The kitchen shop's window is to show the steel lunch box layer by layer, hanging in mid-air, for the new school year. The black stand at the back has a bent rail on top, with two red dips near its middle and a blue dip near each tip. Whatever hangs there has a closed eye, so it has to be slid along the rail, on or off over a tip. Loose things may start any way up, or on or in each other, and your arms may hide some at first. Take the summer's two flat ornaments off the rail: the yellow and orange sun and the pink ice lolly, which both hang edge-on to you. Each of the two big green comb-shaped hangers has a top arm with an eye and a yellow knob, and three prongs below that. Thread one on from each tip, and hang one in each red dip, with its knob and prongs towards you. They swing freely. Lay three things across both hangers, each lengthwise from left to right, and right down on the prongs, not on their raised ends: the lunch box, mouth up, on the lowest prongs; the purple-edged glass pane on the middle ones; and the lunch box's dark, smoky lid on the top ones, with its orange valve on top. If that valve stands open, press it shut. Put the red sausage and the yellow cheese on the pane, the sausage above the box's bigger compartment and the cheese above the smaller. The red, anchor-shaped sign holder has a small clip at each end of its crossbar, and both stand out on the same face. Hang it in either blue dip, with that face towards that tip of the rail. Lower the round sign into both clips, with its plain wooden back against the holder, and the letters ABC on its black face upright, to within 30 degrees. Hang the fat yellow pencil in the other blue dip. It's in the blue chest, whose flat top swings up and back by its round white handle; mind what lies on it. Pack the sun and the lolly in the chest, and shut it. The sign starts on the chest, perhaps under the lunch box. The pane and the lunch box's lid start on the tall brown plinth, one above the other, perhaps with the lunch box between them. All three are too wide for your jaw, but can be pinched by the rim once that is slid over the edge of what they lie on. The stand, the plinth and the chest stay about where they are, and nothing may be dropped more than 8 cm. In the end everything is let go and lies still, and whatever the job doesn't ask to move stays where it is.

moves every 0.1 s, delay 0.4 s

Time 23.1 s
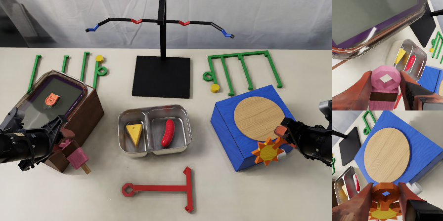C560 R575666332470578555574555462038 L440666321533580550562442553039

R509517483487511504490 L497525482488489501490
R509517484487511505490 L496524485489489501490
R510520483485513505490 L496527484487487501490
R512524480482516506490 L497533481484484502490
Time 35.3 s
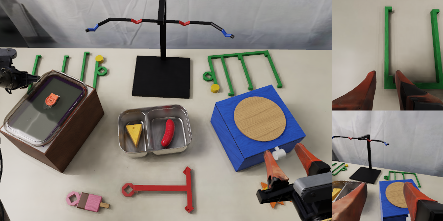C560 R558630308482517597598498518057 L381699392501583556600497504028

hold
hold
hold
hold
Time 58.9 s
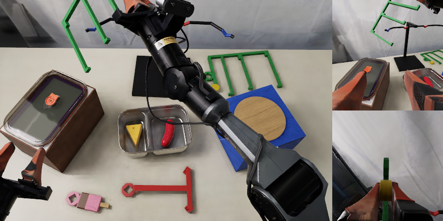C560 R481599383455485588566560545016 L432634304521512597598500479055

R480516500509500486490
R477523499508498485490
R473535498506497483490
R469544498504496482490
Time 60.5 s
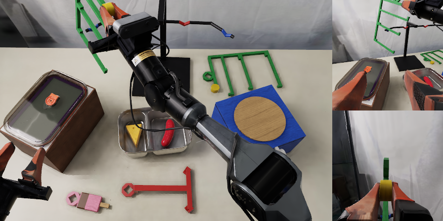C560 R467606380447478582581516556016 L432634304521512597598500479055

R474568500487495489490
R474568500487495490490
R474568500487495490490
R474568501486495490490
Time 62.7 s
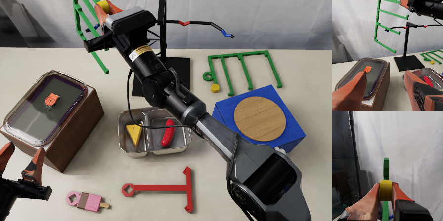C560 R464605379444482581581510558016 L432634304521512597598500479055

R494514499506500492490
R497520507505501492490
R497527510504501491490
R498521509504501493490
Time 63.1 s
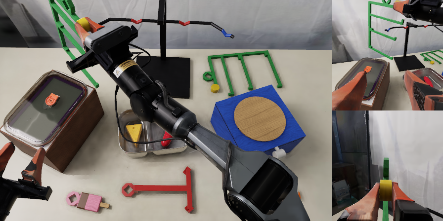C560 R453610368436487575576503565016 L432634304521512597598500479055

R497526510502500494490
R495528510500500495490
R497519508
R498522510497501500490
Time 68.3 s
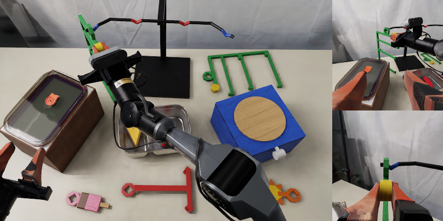C560 R456641383453501588588502547016 L432634304521512597598500479055

R508500506500504500490
R507500506500503500490
R508500506500504499490
R508500507500504499490
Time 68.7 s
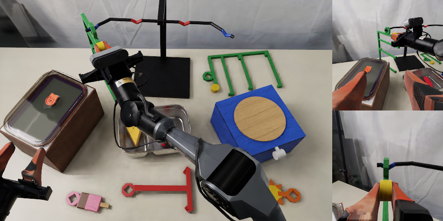C560 R457641384455500589589502545016 L432634304521512597598500479055

R507500506500503500490
R508500507500503500490
R508500507500503500490
R508500506500503500490
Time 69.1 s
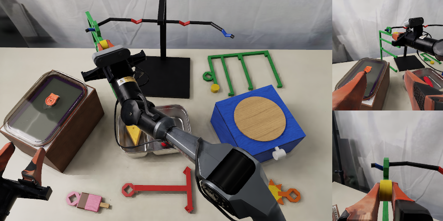C560 R459641386458500591591501542016 L432634304521512597598500479056

R508500506500503499490
R508500506500504499490
R507500506500504499490
R507500505500504499490
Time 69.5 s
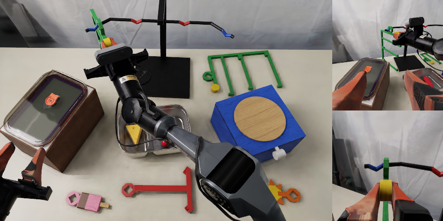C560 R461641388461500592592501539016 L432634304521512597598500479056

R508500505500504499490
R508500505500503499490
R507500503500505500490
R506500501500506500490
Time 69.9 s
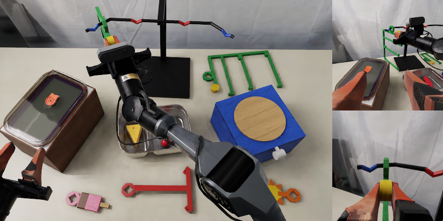C560 R463641390465500594594501535016 L432634304521512597598500479056

R507501500499508500490
R500500500500500500490
R500500500500500500490
hold
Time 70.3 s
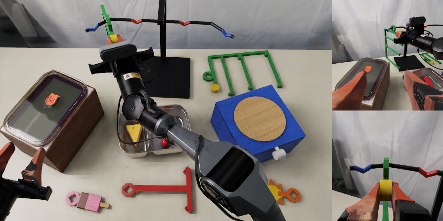C560 R465641391469499595595500531016 L432634304521512597598500479056

R499503500
R499503499
R499503499
R497503499499498499490
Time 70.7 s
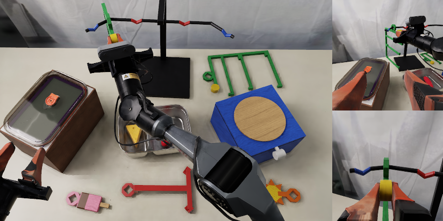C560 R465640391471498596596501529016 L432634304521512597598500479056

R494503499498496499490
R493504499498496499490
R493504500498495499490
R496502500499497500490
R499502500499499500490
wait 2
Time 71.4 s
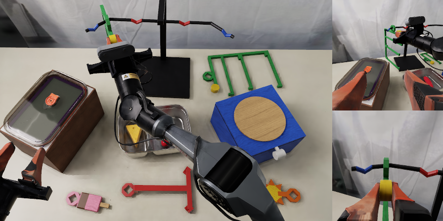C560 R464641390469500595595501531016 L432634304521512597598500479056

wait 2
R502500502500501500490
R504499503500503500490
R507498504501504499490
R506498504501504499490
R506499503501505500490
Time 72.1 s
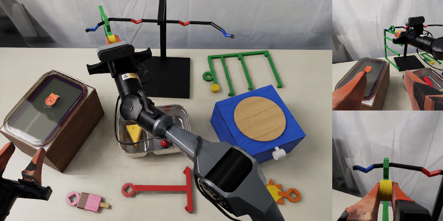C560 R464641390468500595595501532016 L432634304521512597598500479056

R507499502500507501490
R510500501500509502490
R500500500500500500490
R500500500500500500490
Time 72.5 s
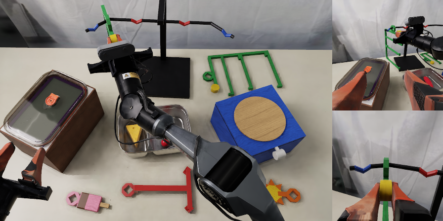C560 R465641391470501595595500530016 L432634304521512597598500479056

hold
hold
hold
R498500500500503501490
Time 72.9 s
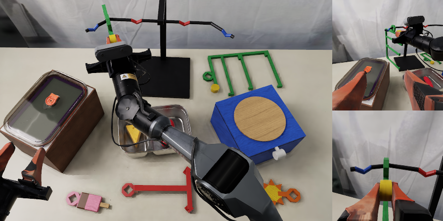C560 R465640390473500596596500527016 L432634304521512597598500479056

R495500499500505501490
R496499498500505501490
R495499497500506501490
R494499497500506501490
R494499498500505500490
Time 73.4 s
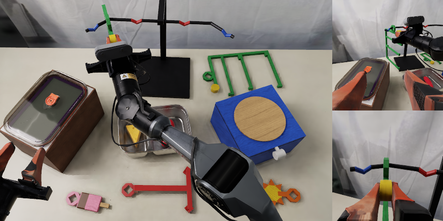C560 R465641391474501597597500526016 L432634304521512597598500479056

R496499498
R498499498
R499499499
hold
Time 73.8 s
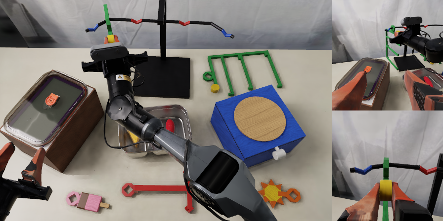C560 R464641391481501598598502519016 L432634304521512597598500479056

R498499499
R498499499
hold
R499499499
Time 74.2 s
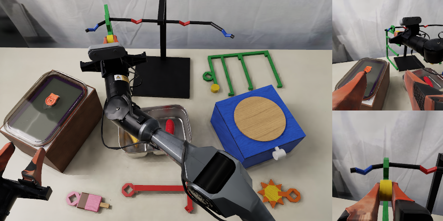C560 R463641391482501598598501518016 L432634304521512597598500479056

R499499499
R498499499
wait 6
R502498500
R505496501501500500490
R507495502502501500490
R509493503
R509492503
R512493503501502500490
R514494504500503501490
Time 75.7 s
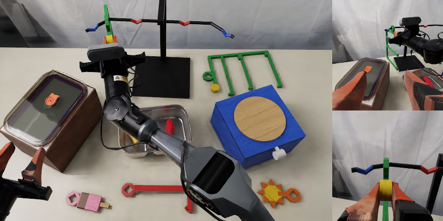C560 R463641391482500598598501518016 L432634304521512597598500479056

R514495504500504502490
R516496503500505503490
R517496501500506503490
R500500500500500500490
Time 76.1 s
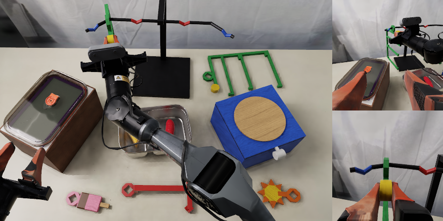C560 R464641391482500598598500518016 L432634304521512597598500479056

R500500500
hold
hold
R498501501499499502490
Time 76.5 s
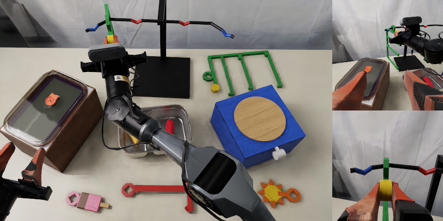C560 R464640391482500598598500518016 L432634304521512597598500479056

R495501501499498502490
R495501501499498502490
R497501500
R500501500500500500490
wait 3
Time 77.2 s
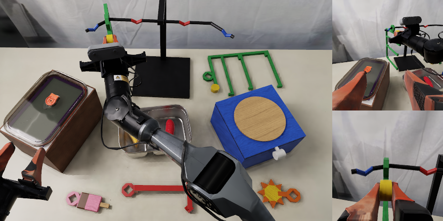C560 R463640391482500598598502518016 L432634304521512597598500479056

hold
R503500501
R506499502500501499490
R509498503501502498490
R511496504501502498490
R510495504
R513496504500503500490
R515497505500504500490
R516497505500505501490
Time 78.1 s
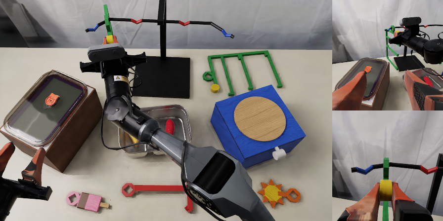C560 R463641391482500598598501518016 L432634304521512597598500479056

R500500500500500500490
hold
hold
hold
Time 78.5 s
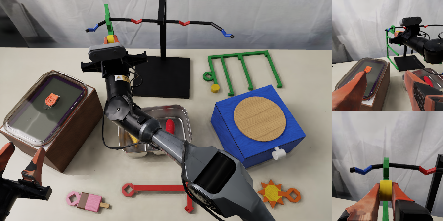C560 R464641391482500598598500518016 L432634304521512597598500479056

R499500501
R497500502499499500490
R497498503
R497497503
R498496502
R501496501500500500490
R501498501
R501498501
R501498501
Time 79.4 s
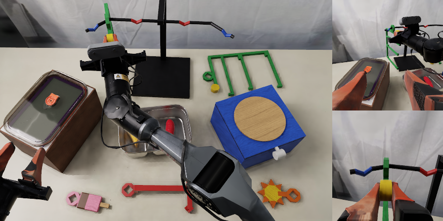C560 R463640392482500598598500518016 L432634304521512597598500479056

R501498501
R501498501
R501498501
R501498501
R501498501
R501498501
R500498501
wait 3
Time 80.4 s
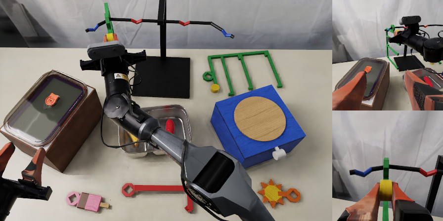C560 R464640392483501598598500517016 L432634304521512597598500479056

hold
hold
hold
hold
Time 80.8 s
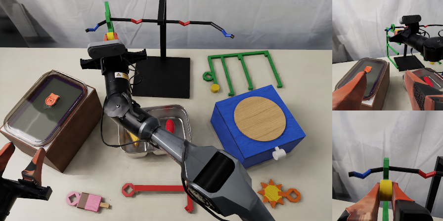C560 R464639392483500598598500517016 L432634304521512597598500479056

R503500499500501500490
R506499499500502501490
R509499499500503502490
R510498499500504502490
R512496499500505502490
R513496499501506501490
R512497499500505501490
R512497499500505501490
R512497498500505501490
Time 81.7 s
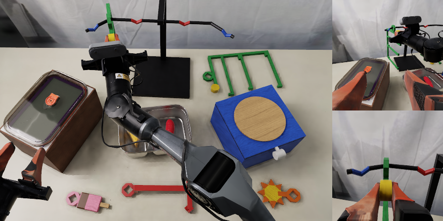C560 R465641392484501599599501516016 L432634304521512597598500479056

R511497498501505501490
R512497498501505501490
R512497498501505501490
R510497497501504501490
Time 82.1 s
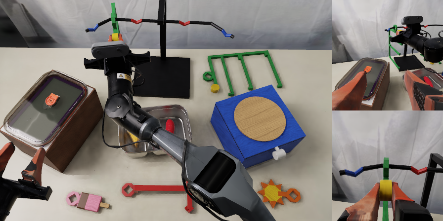C560 R467640392488501599599501512016 L432634304521512597598500479056

R511496497501505501490
R512496497501505501490
R510496497501504501490
R510496498501504501490
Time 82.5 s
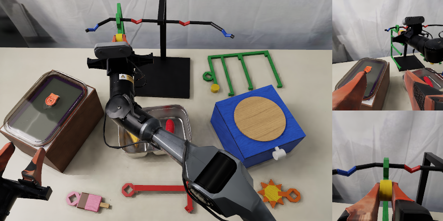C560 R470641392492501600600501508016 L432634304521512597598500479056

R511496498501504501490
R513496499501505500490
R512497499501504501490
R512497499501505501490
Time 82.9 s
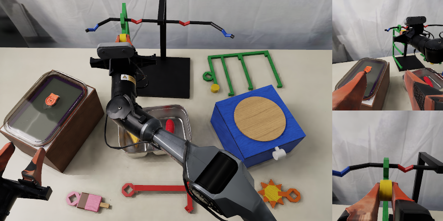C560 R472641392495501600600501505016 L432634304521512597598500479056

R513497499501505501490
R512497499501505500490
R513498498500505500490
R514498498500505500490
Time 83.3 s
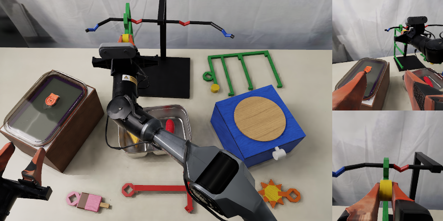C560 R475641392498501600600501502016 L432634304521512597598500479056

R512499498500504501490
R513498498500505501490
R514499498500505501490
R513498498500505500490
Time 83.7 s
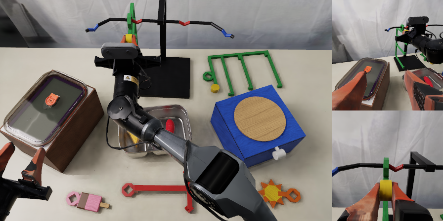C560 R477641392501501600600502499016 L432634304521512597598500479056

R510499499501504500490
R508499499502503499490
R504501499
R501503498501501499490
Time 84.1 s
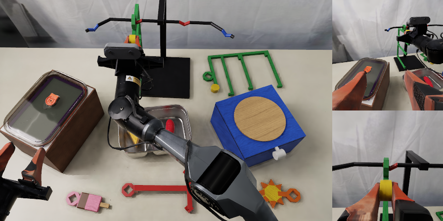C560 R479641392504501600600501496016 L432634304521512597598500479056

R499503498
R499503499
R499503498
R499503498
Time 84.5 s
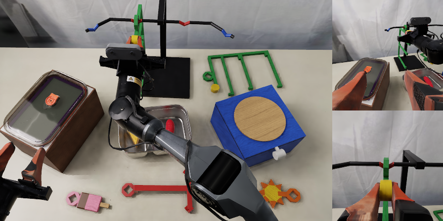C560 R481642392506501600600501494016 L432634304521512597598500479056

R499502498
R499502498501500499530
R499502498501500499530
R499503498500500499521
R500505499
R500505499
R500503500
